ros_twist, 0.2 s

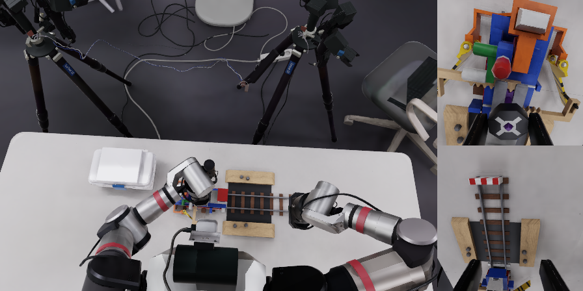R 262 -278 195, 8 11 -99, -100 3 -7, 61. L 333 57 120, 0 0 -100, 99 14 0, 42. Camera 46 -34 1358, 37 2 -93, 5 -100 -1

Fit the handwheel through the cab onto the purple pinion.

right_twist: {linear: {x: 0.000, y: 0.000, z: 0.000}, angular: {x: 0.00, y: 0.00, z: 0.00}}
right_gripper: {position: 0.062}
left_twist: {linear: {x: -0.002, y: 0.000, z: 0.001}, angular: {x: 0.00, y: -0.01, z: 0.53}}
left_gripper: {position: 0.000}
